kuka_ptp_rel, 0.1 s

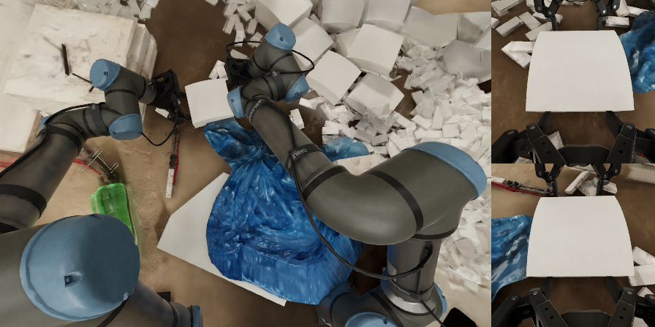R joints -67 -141 -67 -55 118 -75, 737 0 27, -9 49 -87, 99 17 -1, 87. L joints -80 -129 -90 -50 62 89, 710 163 29, 9 -49 -87, -98 -17 0, 87. Camera 351 -2 789, 17 -5 -98, -7 -100 3

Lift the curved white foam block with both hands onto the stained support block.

R: PTP_REL {A1 -0.02, A2 0.60, A3 0.02, A4 -0.60, A5 0.01, A6 -0.03}
R: GRIP(87.2)
L: PTP_REL {A1 -0.06, A2 0.65, A3 0.22, A4 -0.81, A5 -0.01, A6 -0.05}
